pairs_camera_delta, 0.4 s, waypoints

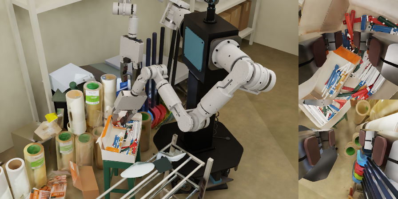R -123 -102 2099, -10 88 47, -71 -39 58, 68. L -186 138 2046, -39 61 69, 89 3 46, 36. Camera 1755, 0 -83 -56

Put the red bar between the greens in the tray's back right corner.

R: position x=+1 y=+2 z=-3 rotation rx=-0.3 ry=-0.5 rz=-0.3 grip=+2 | L: position x=+5 y=-21 z=-13 rotation rx=+0.5 ry=+0.2 rz=-0.1 grip=+1
